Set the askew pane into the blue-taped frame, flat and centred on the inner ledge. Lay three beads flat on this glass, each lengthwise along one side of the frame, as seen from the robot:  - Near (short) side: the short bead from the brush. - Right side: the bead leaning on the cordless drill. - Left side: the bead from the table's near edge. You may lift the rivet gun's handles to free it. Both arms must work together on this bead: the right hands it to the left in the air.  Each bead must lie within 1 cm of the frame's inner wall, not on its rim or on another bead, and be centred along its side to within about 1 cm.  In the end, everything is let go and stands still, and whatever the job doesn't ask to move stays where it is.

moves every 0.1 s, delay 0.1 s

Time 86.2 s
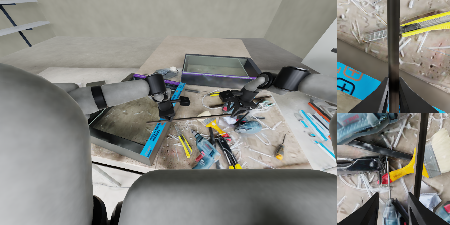C545 R571600347479598501480494598033e618532265 L495613350523597504516501401011e427542290

R521491510505487495500 L445497524499490501490
R523495510505488495500 L446496524499491500490
R525498511505488494500 L446495524499491499490
R525502510505487494500 L445495523499491500490
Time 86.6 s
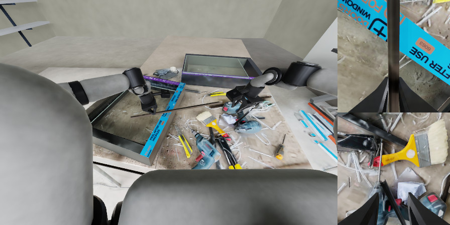C545 R579597351484599506462489592033e618530264 L473612360522597507528501404011e422538286

R524506508504487495500 L446496522498491500490
R523508508504488496500 L447497522498491500490
R521508508504489496500 L446496524500491500490
R516508507505489496500 L445497521500491500490
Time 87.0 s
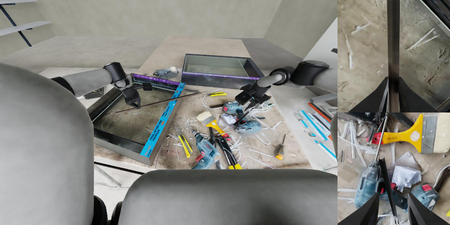C545 R588600355490599509446488583033e618532265 L452610370521597509539500408011e420537284

R513509506504489496500 L445499517499491500490
R510516505502493498500 L454500512501487501490
R508523504 L465501508504483502490
R504528501 L471502506505482503490
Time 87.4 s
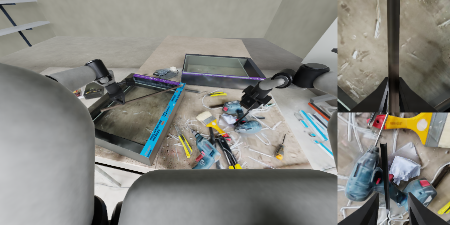C545 R593605357493599512438487577033e618536266 L433610376516597515555504417011e420537284

R502529500 L470502505505482503490
R501527500 L467501505505481504490
R500526499 L465502504505481504490
R499521498 L465504502505481504490
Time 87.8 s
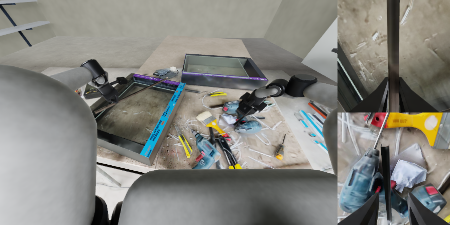C545 R593616358493599512438486577033e617542267 L419610378504596527576515436012e419540283

R499518498 L466504501505481503490
R500511498 L466504501505481503490
R500506498 L467504501505482503490
R500503498 L473509501505486503490
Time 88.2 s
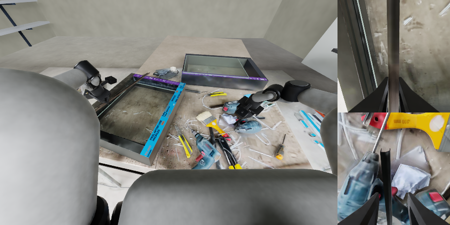C545 R593619358493599512438486578033e617545268 L406611379492594533587523456012e418544283

R500502498 L479513502505489503490
R501502498 L485516501504492503490
R501502498 L489516501504495503490e501519498
R501502498 L495510500502498501490e500513498
